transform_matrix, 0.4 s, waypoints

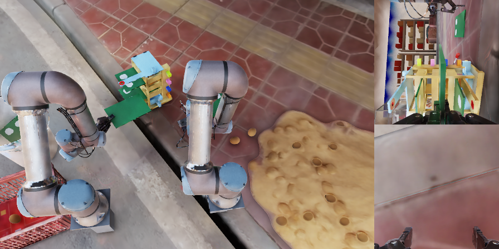R 424 -241 183, 4 -11 -99, 97 23 1, 86. L 503 218 295, 67 -74 1, 0 -1 -100, 7. Camera -335 -2 1546, 51 -13 -85, -14 -99 6
right matrix: -0.225 0.974 0.037 0.424 0.967 0.228 -0.111 -0.241 -0.116 0.011 -0.993 0.183; gripper: 0.086
left matrix: -0.743 0.003 0.670 0.503 -0.670 -0.011 -0.743 0.218 0.005 -1.000 0.011 0.295; gripper: 0.007

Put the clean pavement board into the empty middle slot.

right matrix: -0.224 0.974 0.037 0.424 0.968 0.227 -0.111 -0.241 -0.116 0.011 -0.993 0.183
left matrix: -0.739 0.007 0.673 0.619 -0.673 -0.008 -0.739 0.266 0.000 -1.000 0.011 0.297; gripper: 0.000
